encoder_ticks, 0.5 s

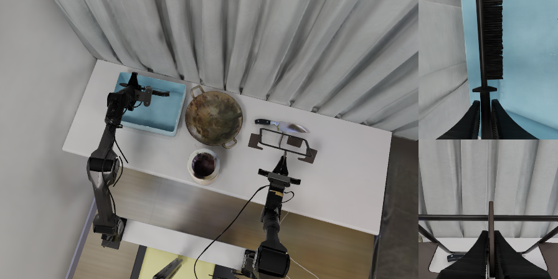R joints -1 92 -26 1 -58 -1, 403 -307 229, 100 -3 -3, -3 -100 0, 4. L joints 6 129 -115 -7 47 98, 581 344 164, 60 0 -80, -80 0 -60, 11. Camera 77 -96 1484, 26 7 -96, 24 -97 0
2035,3092,1756,2062,1384,2031,4,2117,3515,735,1974,2578,3167,11

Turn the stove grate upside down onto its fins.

2036,3067,1871,2063,1398,2030,0,2117,3515,735,1974,2578,3167,6
